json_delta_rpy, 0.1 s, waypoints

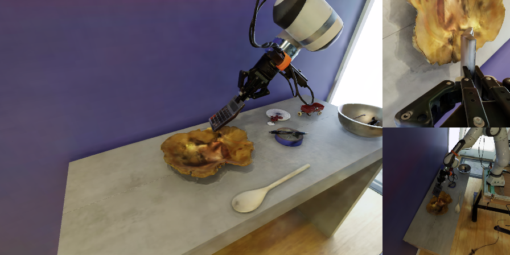R 591 304 159, 18 60 -78, 37 69 62, 10. Camera 146 739 442, 74 -39 -54, -49 -87 -4

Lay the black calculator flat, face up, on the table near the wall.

{"arm": {"position": {"x": 20.2, "y": -45.7, "z": 10.0}, "rotation": {"roll": -1.5, "pitch": 1.0, "yaw": 1.5}, "grip": 0.00}}
